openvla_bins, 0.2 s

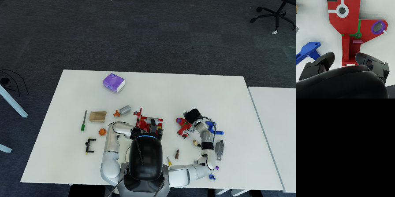R 271 133 1103, 29 30 91, -68 -60 41, 41, tips -15 60 130, -17 109 128, -50 43 60. L 27 131 1014, 12 -93 34, 3 34 94, 36, tips 8 60 125, 10 105 132, 45 40 55. Camera 1053, 3 -56 -83

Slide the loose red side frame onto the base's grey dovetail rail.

128 128 128 128 128 128 104 128 128 128 128 128 128 128 128 128 126 128 128 128 128 128 0 128 128 128 128 128 128 128 128 128
